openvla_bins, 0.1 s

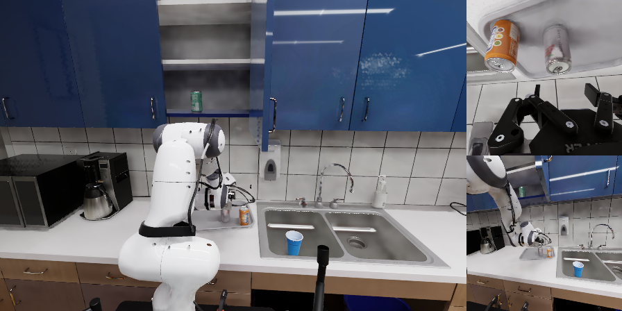R -50 249 1245, 12 49 86, -99 -5 16, 77. Camera 736, 0 -96 -27

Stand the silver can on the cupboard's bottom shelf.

128 128 128 128 128 128 222
